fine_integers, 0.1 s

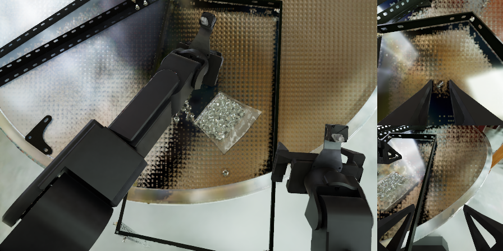R 449 -232 51, 79 0 -62, -1 -100 -2, 99. L 679 -38 13, 68 -28 -68, -38 -92 1, 34. Camera 264 -45 607, 38 7 -92, 6 -100 -5
44863,-23221,5094,-28122,320,-13705,9945,67909,-3770,1302,26901,-5289,11705,3412

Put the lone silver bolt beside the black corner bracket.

44863,-23221,5094,-28122,320,-13705,9941,67787,-3875,1092,27004,-5291,11540,3229
